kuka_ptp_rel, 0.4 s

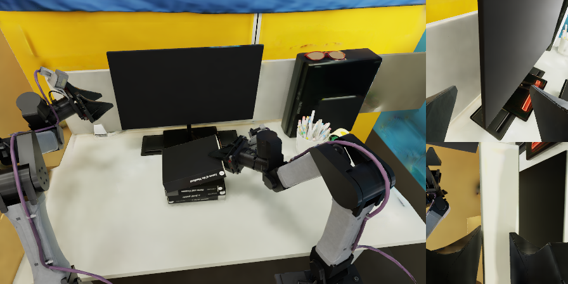R joints 19 97 37 46 -25 73, 370 -69 146, 68 70 -22, -1 -29 -96, 27. L joints 14 121 84 61 67 -28, 538 275 276, 56 -81 16, -83 -55 9, 86. Camera -222 6 772, 72 -8 -69, -12 -99 0

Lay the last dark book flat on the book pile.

R: PTP_REL {A1 0.17, A2 1.69, A3 0.13, A4 1.24, A5 0.24, A6 -0.42}
R: GRIP(43.8)
L: GRIP(86.9)
